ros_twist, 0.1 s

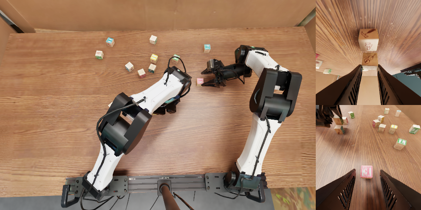R 443 -191 47, 4 81 -58, 100 -4 1, 55. L 302 69 63, -1 52 -85, -100 0 1, 29. Camera 66 33 790, 32 -1 -95, -3 -100 0

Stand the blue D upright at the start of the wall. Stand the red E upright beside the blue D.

right_twist: {linear: {x: -0.001, y: 0.001, z: -0.047}, angular: {x: 0.00, y: 0.00, z: 0.00}}
right_gripper: {position: 0.056}
left_twist: {linear: {x: 0.003, y: 0.001, z: -0.035}, angular: {x: 0.00, y: 0.00, z: 0.00}}
left_gripper: {position: 0.019}
